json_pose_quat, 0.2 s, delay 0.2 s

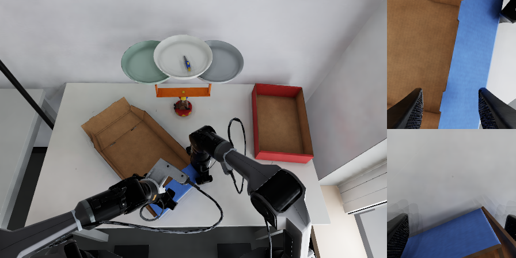R 289 -37 23, -7 8 -99, -96 -29 4, 93. L 190 73 120, 30 -20 -93, -56 -83 0, 54. Camera -3 1 850, 48 -3 -87, 1 -100 3
{"right": {"position": [0.289, -0.037, 0.023], "rotation": [0.010, -0.802, 0.595, 0.050], "gripper": 0.093}, "left": {"position": [0.190, 0.073, 0.120], "rotation": [0.053, 0.940, -0.286, 0.178], "gripper": 0.054}}

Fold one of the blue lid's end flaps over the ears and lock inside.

{"right": {"position": [0.300, -0.036, 0.025], "rotation": [0.027, -0.800, 0.598, 0.035], "gripper": 0.094}, "left": {"position": [0.185, 0.042, 0.125], "rotation": [0.077, 0.906, -0.364, 0.202], "gripper": 0.055}}
